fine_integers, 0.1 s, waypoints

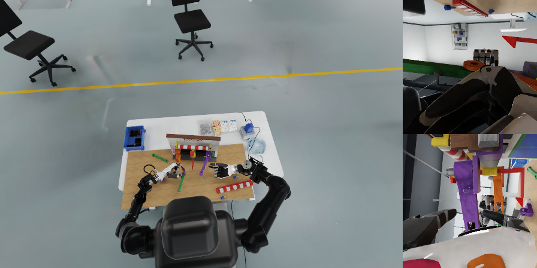R 395 -86 208, 29 94 19, 9 17 -98, 35, tips -25 117 190, -27 171 196, -32 130 140, -50 131 137, -69 135 136. L 362 76 183, -23 -97 -8, 97 -23 1, 15, tips 24 128 188, 26 166 193, 33 132 138, 50 134 137, 68 137 134. Camera 8 -25 1314, 49 -1 -87, -2 -100 0
39523,-8603,20790,-13702,1840,-2764,3467,-2514,11657,18962,-2667,17072,19639,-3246,12977,13999,-5002,13080,13738,-6928,13545,13598,36172,7593,18257,14451,11322,-13280,1526,2437,12849,18809,2554,16627,19326,3284,13215,13849,4983,13400,13689,6828,13673,13448

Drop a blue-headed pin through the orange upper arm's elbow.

39522,-8577,20819,-13678,1867,-2844,3906,-2509,11738,18945,-2647,16908,19591,-3246,12977,13999,-5002,13080,13738,-6928,13545,13598,36228,7566,17687,14505,11305,-13334,0,2440,12829,18816,2554,16628,19326,3284,13215,13849,4983,13401,13688,6828,13673,13448
